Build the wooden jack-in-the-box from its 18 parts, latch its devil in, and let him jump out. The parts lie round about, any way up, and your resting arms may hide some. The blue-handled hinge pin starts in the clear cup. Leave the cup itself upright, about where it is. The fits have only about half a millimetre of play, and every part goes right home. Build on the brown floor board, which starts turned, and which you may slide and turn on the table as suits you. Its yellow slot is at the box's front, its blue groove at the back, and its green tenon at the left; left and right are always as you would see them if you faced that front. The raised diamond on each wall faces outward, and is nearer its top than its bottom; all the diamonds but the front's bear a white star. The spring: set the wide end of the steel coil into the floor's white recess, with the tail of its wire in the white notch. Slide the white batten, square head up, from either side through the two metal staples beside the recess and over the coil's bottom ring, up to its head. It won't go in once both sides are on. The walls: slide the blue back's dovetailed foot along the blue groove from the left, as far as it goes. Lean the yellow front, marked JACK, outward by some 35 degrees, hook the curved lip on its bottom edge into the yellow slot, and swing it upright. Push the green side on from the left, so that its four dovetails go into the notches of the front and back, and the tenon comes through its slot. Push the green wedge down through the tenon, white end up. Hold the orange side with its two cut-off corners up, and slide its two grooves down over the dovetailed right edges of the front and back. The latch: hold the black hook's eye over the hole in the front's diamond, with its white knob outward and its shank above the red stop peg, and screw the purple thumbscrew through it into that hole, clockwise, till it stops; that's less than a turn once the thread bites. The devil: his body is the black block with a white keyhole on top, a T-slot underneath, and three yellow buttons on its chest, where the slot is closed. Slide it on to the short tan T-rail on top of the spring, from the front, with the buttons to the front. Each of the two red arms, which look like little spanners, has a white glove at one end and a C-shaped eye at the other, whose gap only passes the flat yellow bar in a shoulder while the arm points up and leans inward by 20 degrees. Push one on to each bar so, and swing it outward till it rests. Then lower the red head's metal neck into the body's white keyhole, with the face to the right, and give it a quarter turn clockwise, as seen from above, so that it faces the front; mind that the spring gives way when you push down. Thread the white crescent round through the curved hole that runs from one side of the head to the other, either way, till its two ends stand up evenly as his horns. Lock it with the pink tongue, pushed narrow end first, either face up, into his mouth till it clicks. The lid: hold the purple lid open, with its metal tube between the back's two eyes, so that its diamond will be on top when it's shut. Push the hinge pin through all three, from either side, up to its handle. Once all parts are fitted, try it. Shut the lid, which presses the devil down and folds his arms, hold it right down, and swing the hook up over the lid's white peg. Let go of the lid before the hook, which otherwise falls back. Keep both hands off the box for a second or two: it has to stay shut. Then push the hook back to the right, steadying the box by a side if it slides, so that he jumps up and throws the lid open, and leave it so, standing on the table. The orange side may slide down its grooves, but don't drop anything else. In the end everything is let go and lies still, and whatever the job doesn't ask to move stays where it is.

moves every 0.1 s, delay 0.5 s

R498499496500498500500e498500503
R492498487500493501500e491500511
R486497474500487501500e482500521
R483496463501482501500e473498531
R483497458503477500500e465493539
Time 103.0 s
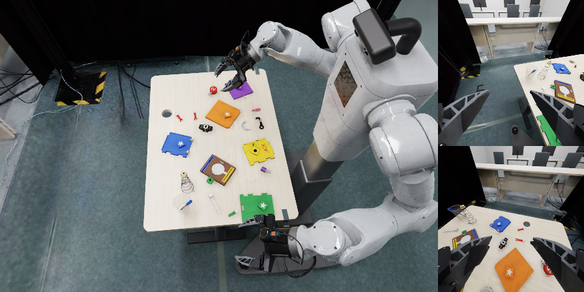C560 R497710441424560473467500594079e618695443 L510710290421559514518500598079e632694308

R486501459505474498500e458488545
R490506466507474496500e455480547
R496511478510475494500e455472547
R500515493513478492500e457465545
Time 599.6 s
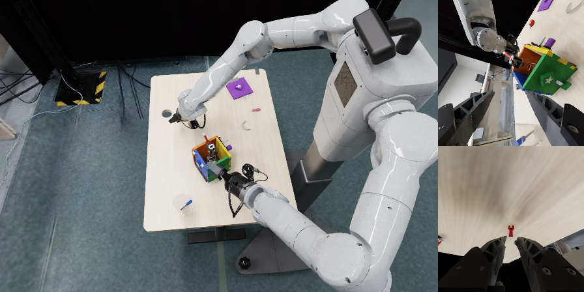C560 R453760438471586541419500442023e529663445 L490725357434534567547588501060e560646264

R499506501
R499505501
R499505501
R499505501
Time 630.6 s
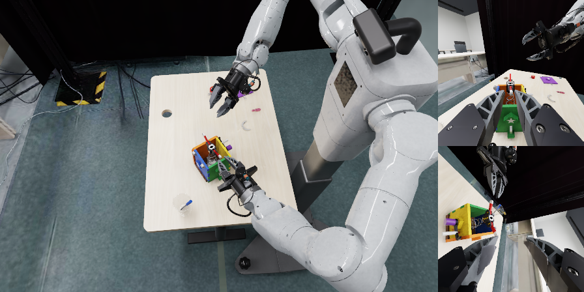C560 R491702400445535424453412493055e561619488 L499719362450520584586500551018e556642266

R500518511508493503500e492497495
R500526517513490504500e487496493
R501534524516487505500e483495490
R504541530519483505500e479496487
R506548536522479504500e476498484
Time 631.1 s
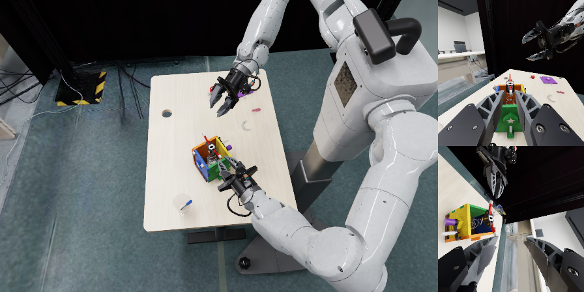C560 R492703401446535423454411492055e561619487 L499719362450520584586500551018e556642266

R508551542524476503500e473500482
R508551548526474502500e472502479
R509549553527472501500e472504477
R509547559528471499500e471507475
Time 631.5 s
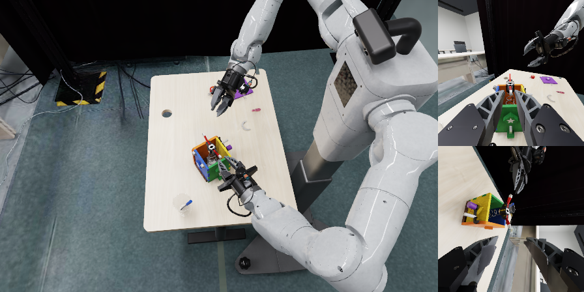C560 R492714408456546423464412468055e555618484 L499719362450520584586500551018e556642266

R506542564528471497500e472510474
R502535565527471496500e474513473
R496528564527471496500e476515473
R492520560526473496500e479516473
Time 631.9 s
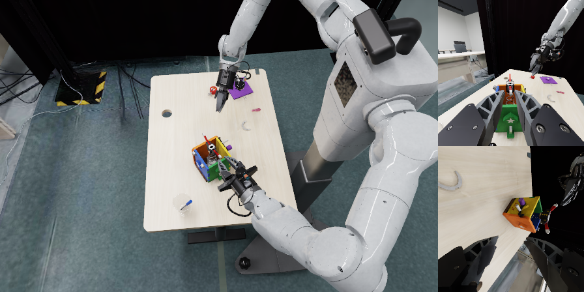C560 R496734425481570432487429431055e545618477 L499719362450520584586500551018e556642266

R486513554524476496500e482516475
R484507547522479496500e485516477
R482503538519482497500e488515480
R483500529515485498500e491512483
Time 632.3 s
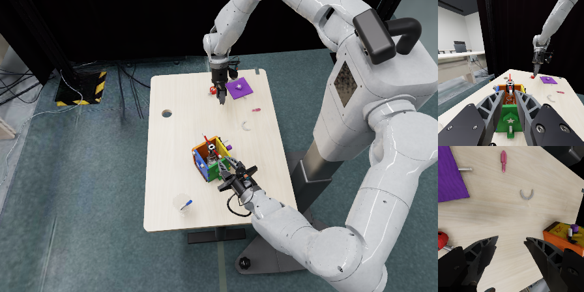C560 R498749451508592462520461410055e534622467 L499719362450520584586500551018e556642266

R486499520511489499500e494510488
R492499512507494499500e497506493
R497500504502498500500e499503497
hold
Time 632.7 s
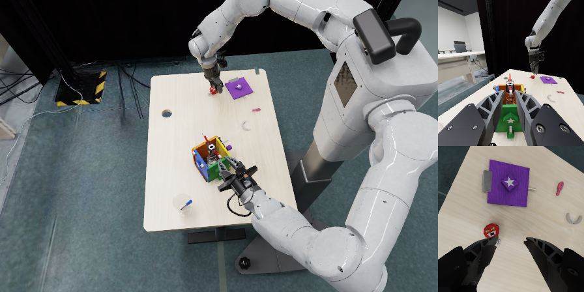C560 R493754472520598499549489414055e527628457 L499719362450520584586500551018e556642266

hold
hold
hold
hold
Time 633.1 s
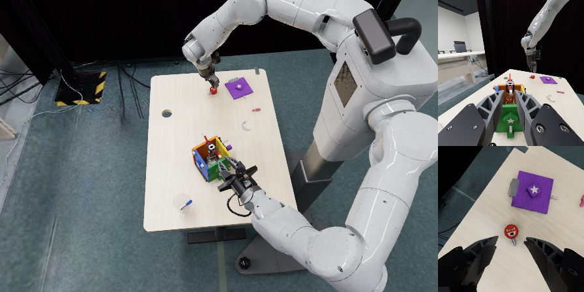C560 R488753480520597515560500420055e525631453 L499719362450520584586500551018e556642266

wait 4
R501507502
R503513503501499500500
R505519503
R504519501
R504517501499499499500
R502512500
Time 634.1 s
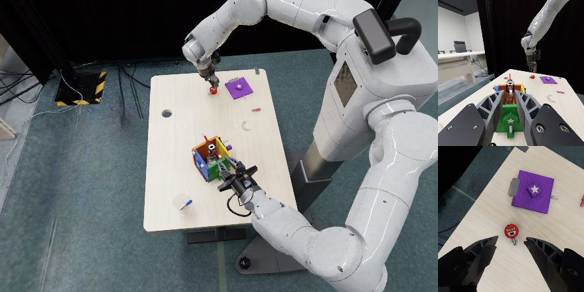C560 R488754480520597515560500420055e525632453 L499719362450520584586500551018e556642266

R502509501
R501508501
R501508500
R501507500
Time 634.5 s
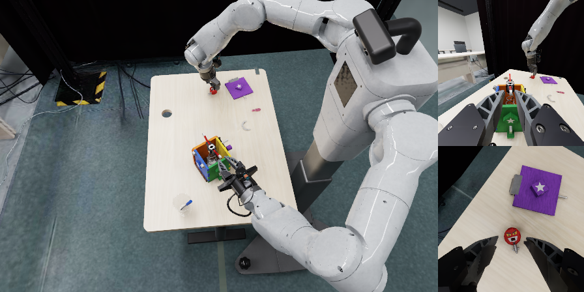C560 R489760481520597516561500421055e525637452 L499719362450520584586500551018e556642266

R501506499
R501505499
R501505499
R501505499
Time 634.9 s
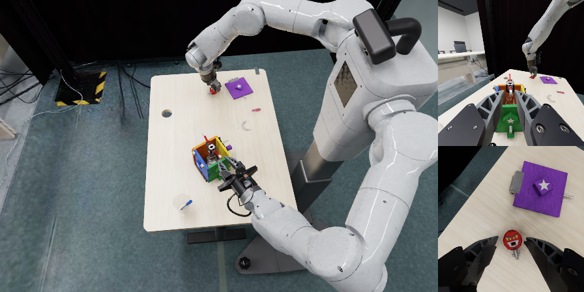C560 R490764482521597516562500421055e525641452 L499719362450520584586500551018e556642266

R500504499
R500502499500500501460
R500501499500500501460
R500500498500500500460
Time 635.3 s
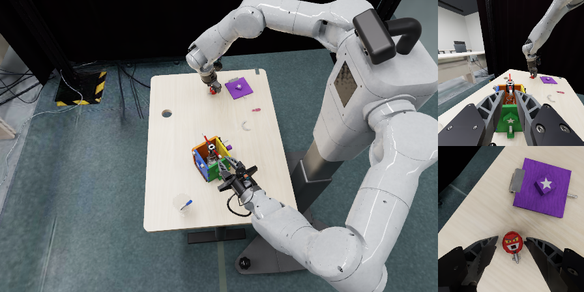C560 R491766482521597516562500421055e525643452 L499719362450520584586500551018e556642266

R499500500500500500464
R499500500500500500464
R500500500500500500464
hold
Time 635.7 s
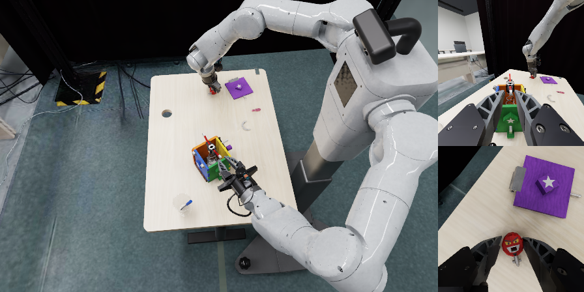C560 R491767482520597516562500422039e525644452 L499719362450520584586500551018e556642266

hold
hold
hold
R500495500 L502500499498501502523
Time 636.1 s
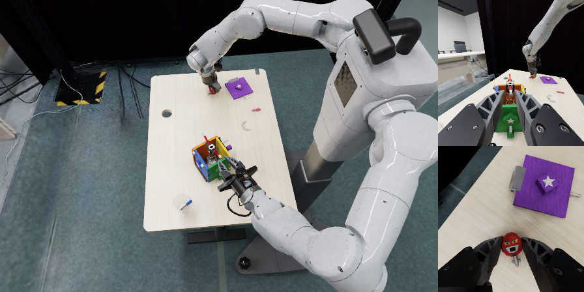C560 R491767482520597516562500422037e525643452 L499719362450520584586500551018e556642266

R500490500 L503500499496501503523
R501482498500502500490 L505499499493502506513
R502476496500504500490 L508497499490504509500
R503477486498509501490 L509497499488504511500
R505481479497514501490 L509496499487505512500
R508486472496517500490 L510496500488506511500
R508488468496518500490 L509496499488506511500
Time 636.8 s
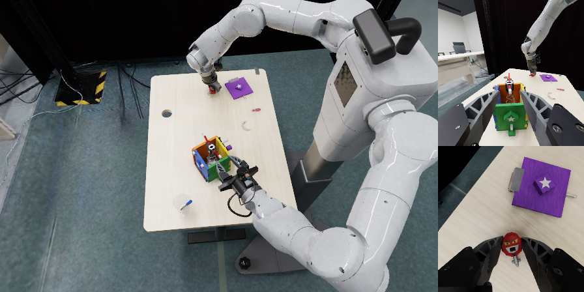C560 R491764481520597516562500422037e525640452 L501719362451522584587506549040e557641265

R509489466496519500490 L510496499487506511500
R508489466496519500490 L510496499487506511500
R508489466495519499490 L510496500488507512500
R509489466495519498490 L510496500488508511500
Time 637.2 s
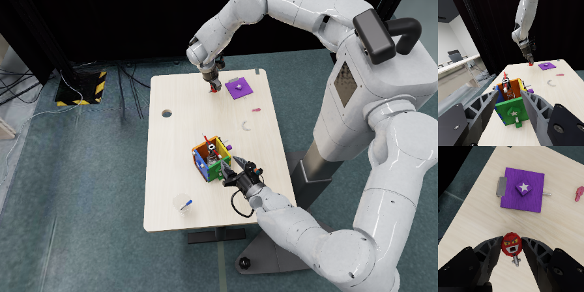C560 R493756475522597511549499413037e526630455 L505719362453529583587528540041e559638263

R509489467496518497490e499485493 L510496499488508511500
R509489467497518497490e497485488 L510496499488508511500
R509489471498517497490 L511497499489508511500
R510489470497517496490 L511496500489509511500
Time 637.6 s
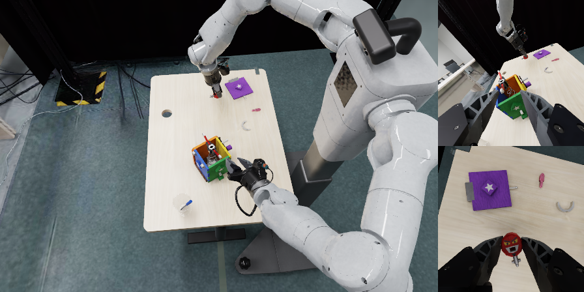C560 R496752462523597500523494403037e527624457 L509718362455538581584549524041e562633261

R509489469497518495490 L511497499488509510500
R509489469498518495490 L510496499488510510500
R510489470498517494490 L510496500489510510500
R510490470498517494490 L510496500489510510500
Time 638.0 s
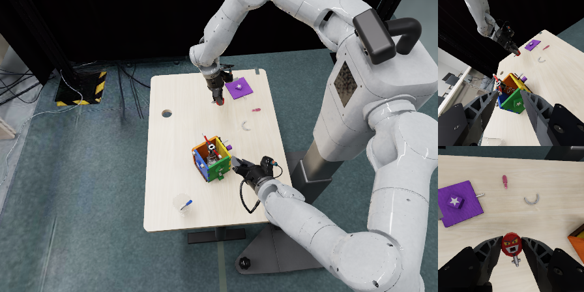C560 R500748448525596487495488401037e527619455 L513717361458545579576565504041e564629260

R509490470498517493490 L512497500489511510500
R510490470498516493490 L511497500489511510500
R509490470498516492490 L510497499490511509500
R510490470498517492490 L510497500491510508500
